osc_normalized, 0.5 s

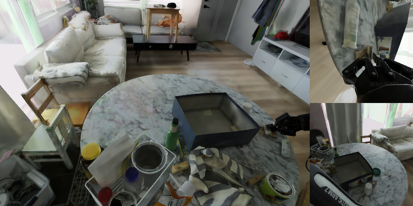R 362 -374 39, 68 39 -63, 55 31 78, 23. Camera 373 423 585, 56 -54 -63, -65 -75 5

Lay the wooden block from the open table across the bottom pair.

[-0.060, -0.029, 0.009, 0.000, 0.000, 0.000, 0.53]
